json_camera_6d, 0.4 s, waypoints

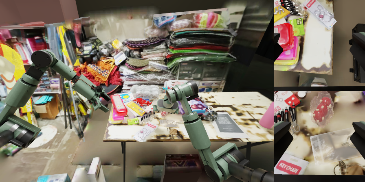R 171 124 796, 13 32 94, 98 12 -18, 67. L -145 74 670, 64 62 45, 8 53 -84, 75. Base. Camera 626, 0 -85 -53
{"right": {"position": [0.171, 0.124, 0.796], "rotation": [0.169, -0.941, 0.293, 0.976, 0.120, -0.179], "gripper": 0.067}, "left": {"position": [-0.145, 0.074, 0.670], "rotation": [0.766, -0.573, -0.293, 0.076, 0.532, -0.843], "gripper": 0.075}, "base": [0.000, 0.000, 0.000]}

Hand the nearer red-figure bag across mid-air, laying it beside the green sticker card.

{"right": {"position": [0.177, 0.144, 0.835], "rotation": [0.171, -0.939, 0.298, 0.976, 0.119, -0.185], "gripper": 0.066}, "left": {"position": [-0.145, 0.074, 0.670], "rotation": [0.766, -0.572, -0.293, 0.075, 0.533, -0.843], "gripper": 0.075}, "base": [0.000, 0.000, 0.000]}
